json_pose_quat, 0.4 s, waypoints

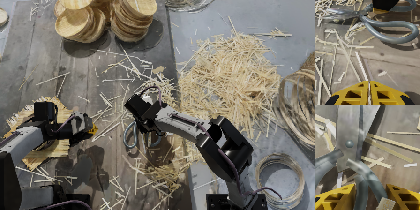R 300 4 111, 29 9 -95, 34 -94 2, 32. L 259 209 156, 26 -78 -57, -96 -28 -5, 0. Camera -29 -39 984, 43 1 -90, 1 -100 -1
{"right": {"position": [0.300, 0.004, 0.111], "rotation": [0.017, -0.973, -0.173, -0.152], "gripper": 0.032}, "left": {"position": [0.259, 0.209, 0.156], "rotation": [0.259, 0.703, -0.539, 0.385], "gripper": 0.000}}

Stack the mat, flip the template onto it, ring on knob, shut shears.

{"right": {"position": [0.314, 0.014, 0.116], "rotation": [0.028, -0.976, -0.117, -0.180], "gripper": 0.012}, "left": {"position": [0.242, 0.161, 0.105], "rotation": [0.320, 0.657, -0.572, 0.373]}}
